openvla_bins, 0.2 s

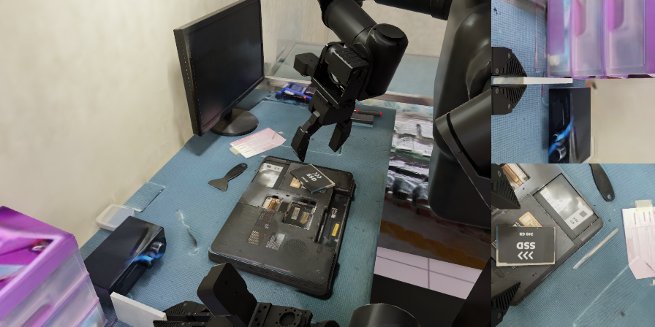R 170 -21 884, -10 70 71, 89 -26 38, 90. L -128 256 585, -80 22 56, 39 -53 76, 9. Camera 604, 0 -82 -58

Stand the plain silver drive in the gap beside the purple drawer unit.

127 141 141 128 128 128 214 110 126 135 128 128 128 0
